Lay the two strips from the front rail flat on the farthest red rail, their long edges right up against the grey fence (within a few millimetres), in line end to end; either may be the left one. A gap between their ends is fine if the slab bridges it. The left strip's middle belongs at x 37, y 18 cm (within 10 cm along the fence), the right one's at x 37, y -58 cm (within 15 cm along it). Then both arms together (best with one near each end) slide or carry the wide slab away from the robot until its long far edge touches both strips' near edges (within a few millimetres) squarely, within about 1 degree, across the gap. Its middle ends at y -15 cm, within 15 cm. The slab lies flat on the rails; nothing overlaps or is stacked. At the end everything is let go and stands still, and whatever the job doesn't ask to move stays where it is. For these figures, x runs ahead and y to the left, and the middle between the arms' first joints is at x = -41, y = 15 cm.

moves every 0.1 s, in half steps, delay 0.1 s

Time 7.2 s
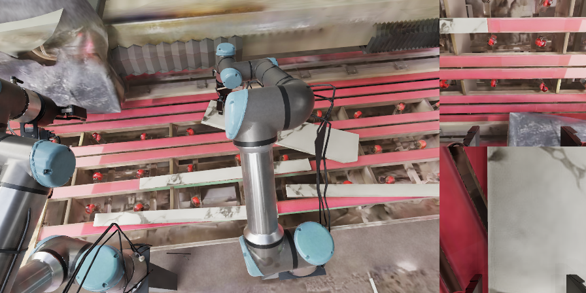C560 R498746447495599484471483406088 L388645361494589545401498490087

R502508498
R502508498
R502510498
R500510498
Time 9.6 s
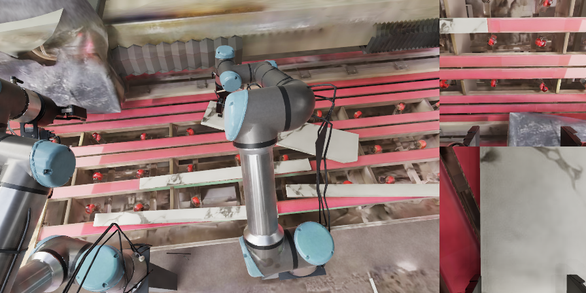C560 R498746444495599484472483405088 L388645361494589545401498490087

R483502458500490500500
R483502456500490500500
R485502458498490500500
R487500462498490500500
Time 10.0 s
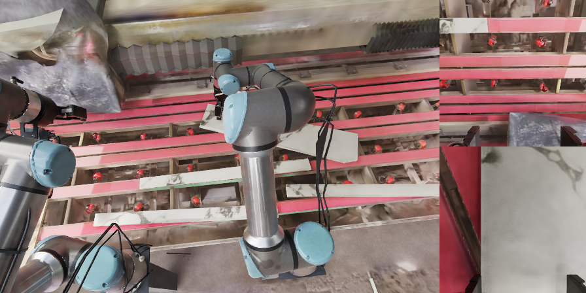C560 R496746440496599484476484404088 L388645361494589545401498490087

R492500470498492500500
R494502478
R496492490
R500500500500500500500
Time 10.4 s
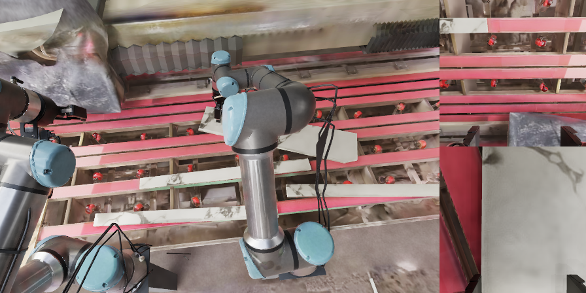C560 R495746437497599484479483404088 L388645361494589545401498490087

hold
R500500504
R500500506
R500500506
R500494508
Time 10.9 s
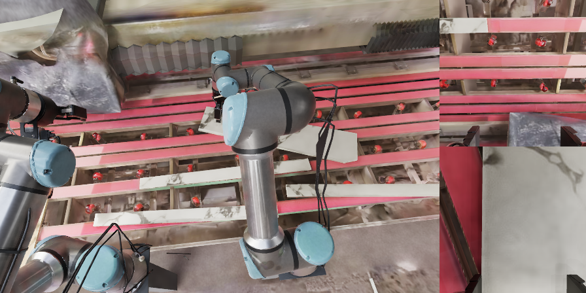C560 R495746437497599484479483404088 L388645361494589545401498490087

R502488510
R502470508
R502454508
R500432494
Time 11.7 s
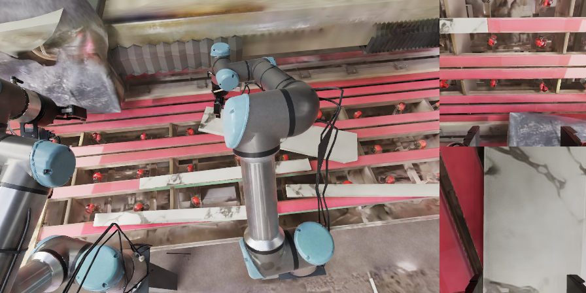C560 R495736436497599483479483404088 L388645361494589545401498490087

R498484492
R500492496
R500496498
hold
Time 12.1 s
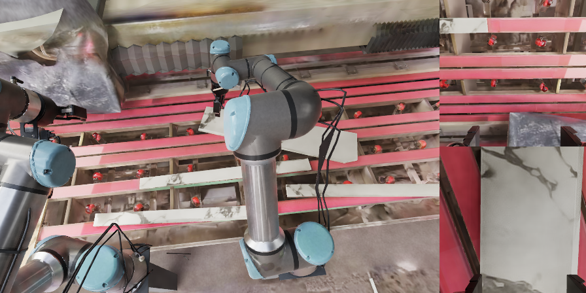C560 R495733435497599484479483404088 L388645361494589545401498490087

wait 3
R508502502
R530500506
R566498513502498502500
R612494521
R660492524506496504500
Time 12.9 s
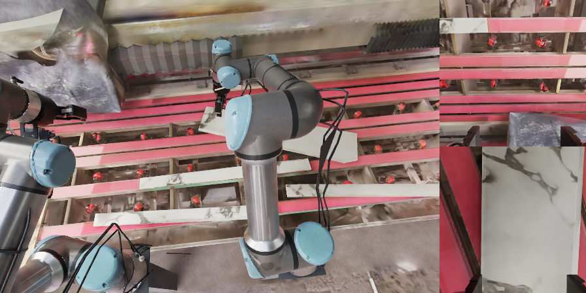C560 R498733436496599484479483404088 L388645361494589545401498490087

R706490523506494506500
R748488515508494506500
R702490507506494504500
R728490495508494504500
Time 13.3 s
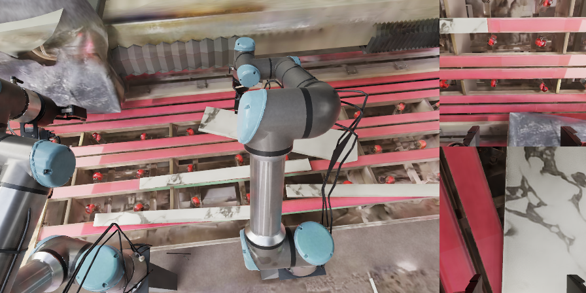C560 R520732438494599486482485403088 L388645361494589545401498490087

R754490479508494504500
R708492477508496502500
R739492459508494502500
R765492434510494502500
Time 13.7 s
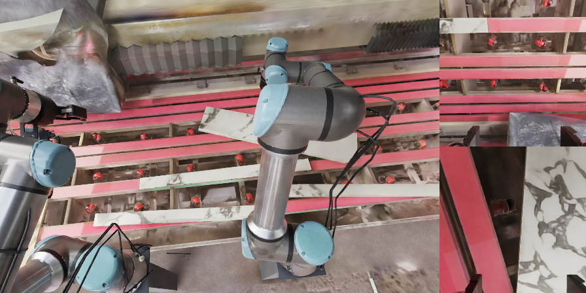C560 R544730437493599488484487402088 L388645361494589545401498490087

R715494441508494502500
R743494415508494500500
R757496387510492500500
R707496403508494500500
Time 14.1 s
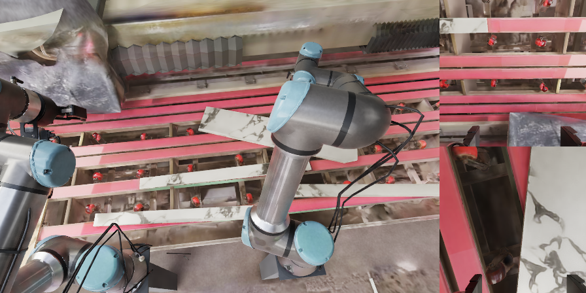C560 R575729429492599492487491401088 L388645361494589545401498490087

R722498375508492498500
R728500347508492498500
R680500372506494498500
R688502346506492496500
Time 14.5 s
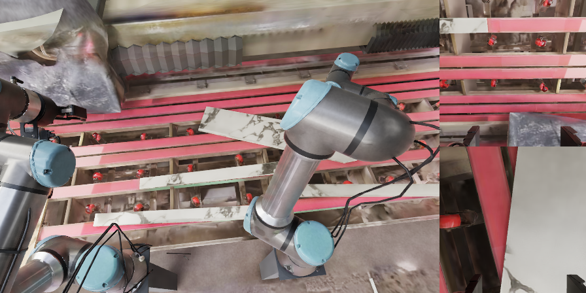C560 R599729417493600495490494401088 L388645361494589545401498490087

R684504322506492496500
R644504354506494496500
R644506332506492496500
R634508316506492494500
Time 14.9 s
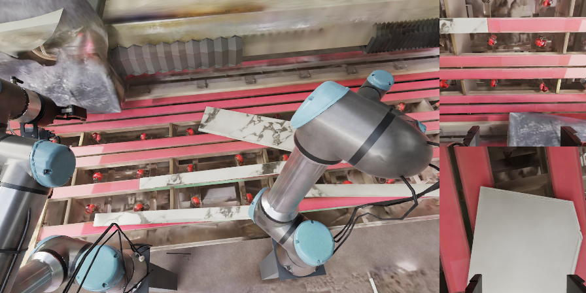C560 R624729396494600498493497400088 L388645361494589545401498490087

R629510296504492494500
R617512286504492494500
R599512289502492494500
R579514303502492494500
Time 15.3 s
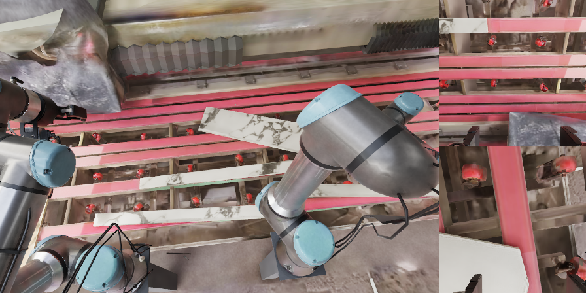C560 R638730377496600500496499400088 L388645361494589545401498490087

R560512325500494494500
R544512351500494494500
R530510382500496496500
R519508414
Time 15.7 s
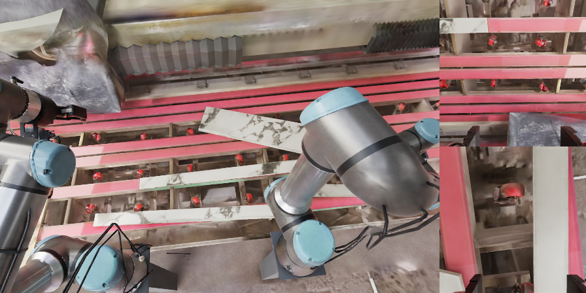C560 R647732352499600500499500400088 L388645361494589545401498490087

R511506444
R508504468
R504502482
R504500492
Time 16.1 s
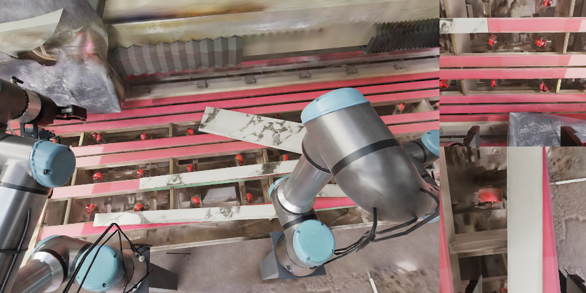C560 R649733344499600500500500400088 L388645361494589545401498490087

R502500496
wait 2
L502502500
L506506502500498498500
L514512504498496496500
L524522508498492492500
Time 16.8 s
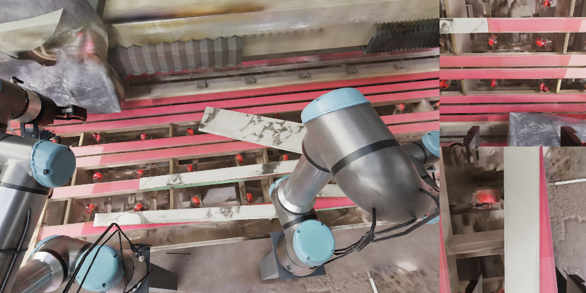C560 R649733343500600500500500400088 L388645361494589545401499490087

L536530512496488490500
L548540513496486486500
L558550515494482482500
L570558515494480480500
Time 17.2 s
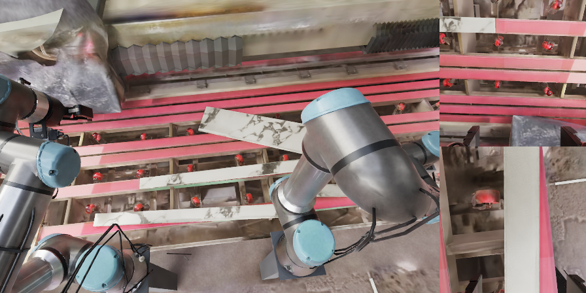C560 R649733343500600500500500400088 L392648362496590544401502485087

L578568515492476478500
L588576513490472476500
L596582509488470476500
L604588505486466474500
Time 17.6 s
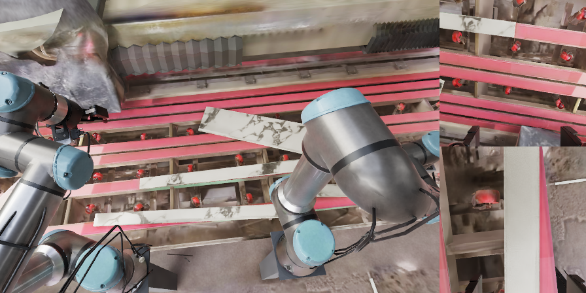C560 R649733343500600500500500400088 L401656364500591541404511476087

L610594501486464474500
L614600494484460474500
L616604486482458474500
L618608478480456476500
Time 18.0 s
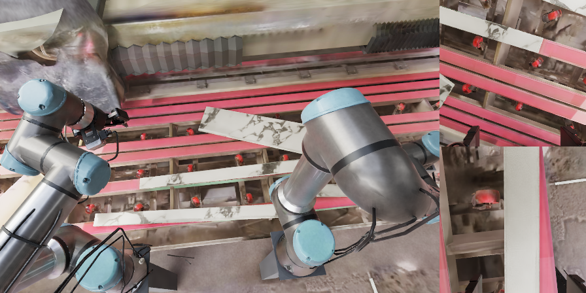C560 R649733343500600500500500400088 L414667364504593536410519461087

L620610470480454476500
L620614462478454478500
L617614454478452480500
L613616446476450482500
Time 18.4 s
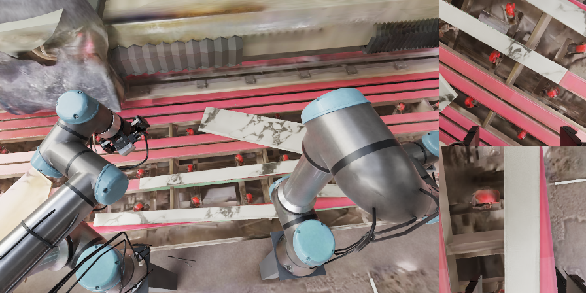C560 R649733343500600500500500400088 L428680361507595529421523443087

L609616439476450484500
L603614431476448486500
L597614425476448488500
L589612421478448490500
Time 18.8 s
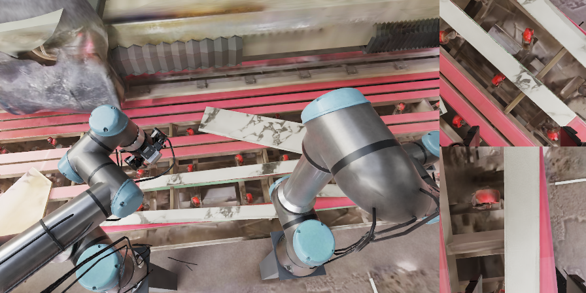C560 R649733343500600500500500400088 L441694354509597521437522426087

L581608417478448494500
L573606415478450496500
L563602413480450498500
L555598413480450500500
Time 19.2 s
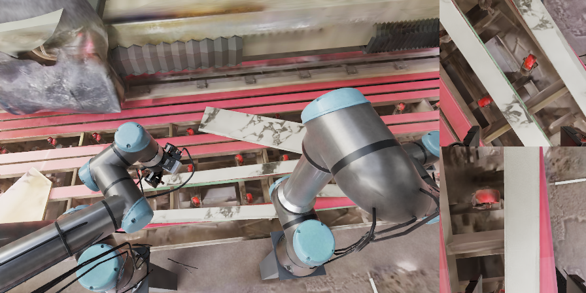C560 R649733343500600500500500400088 L451705346509599515453517414087

L547592413482452500500
L539588415484454502500
L531582418486456504500
L525576422486458504500
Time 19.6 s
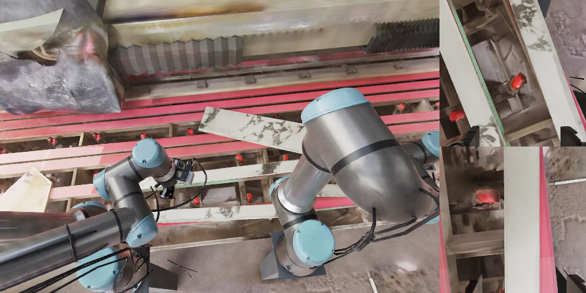C560 R649733343500600500500500400088 L458718334506600508474509404087

L519570426488462506500
L513562432490464506500
L509556438490468506500
L505550446492470506500
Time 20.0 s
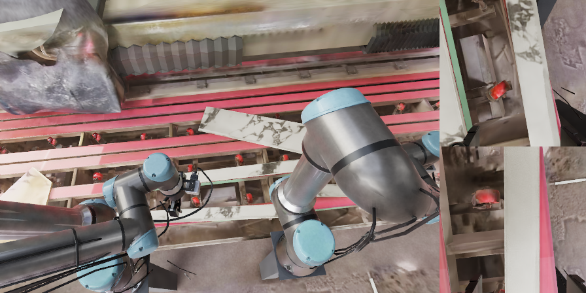C560 R649733343500600500500500400088 L460726325503600503490504401087

L503542454494474504500
L501536462496478504500
L500528470496484504500
L500520478498488502500
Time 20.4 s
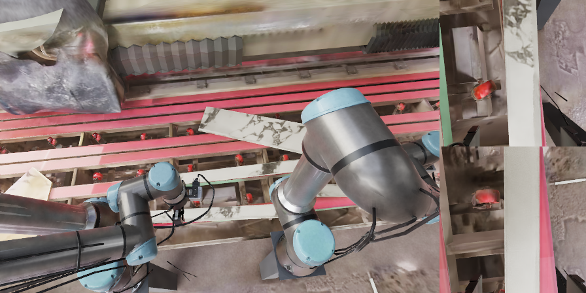C560 R649733343500600500500500400088 L461731320501600501500501400087

L500514486498492502500
L500508492
L500504494
hold
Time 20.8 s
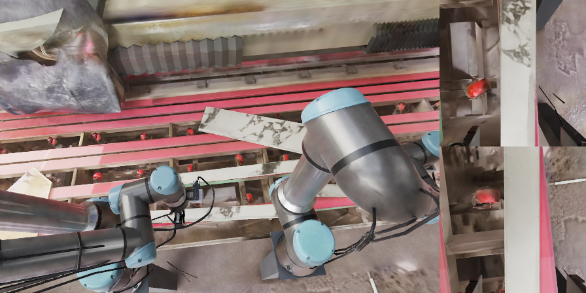C560 R649733343500600500500500400088 L461734318500600500505500400087

hold
hold
hold
hold
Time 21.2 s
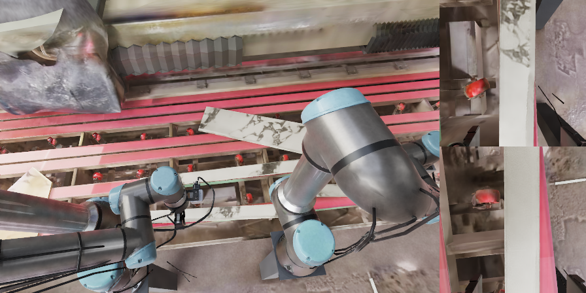C560 R649733343500600500500500400088 L461734317500600500506500400087

hold
R500502498500500498483 L500502502500502500482
R502504498500500498483 L500502502500502500482
R502506498500500498483 L498504502500502500482
R500508498 L498506502
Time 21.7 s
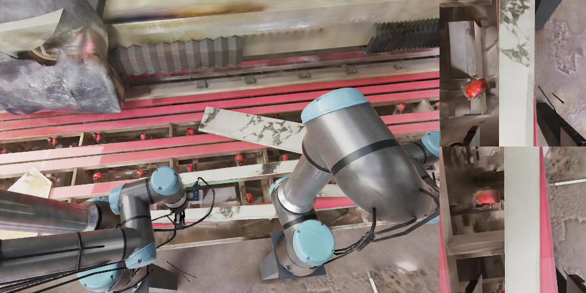C560 R650733343500600500500500400082 L461734317500600500505500400081

R500508498 L498506502500500500494
R500510498 L498506502
R500510498 L500506502
R500510498 L500506500
